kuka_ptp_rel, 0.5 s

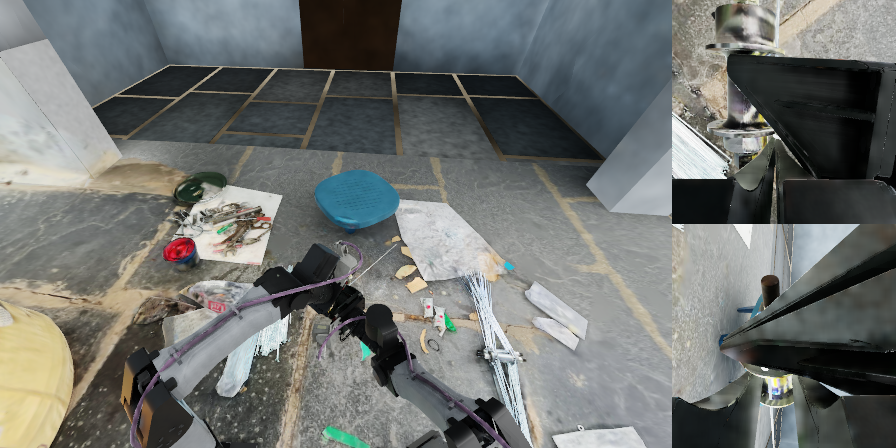R joints 28 76 29 40 -16 -91, 358 -46 218, 71 69 -12, 10 6 99, 22. L joints -41 96 91 -47 0 0, 315 -25 215, 46 -40 -79, -66 -75 0, 0. Camera -44 -53 876, 70 2 -71, 3 -100 0

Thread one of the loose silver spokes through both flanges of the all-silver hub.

R: GRIP(0.0)
L: PTP_REL {A1 1.96, A2 -6.75, A3 1.18, A4 -7.91, A5 1.28, A6 1.61}
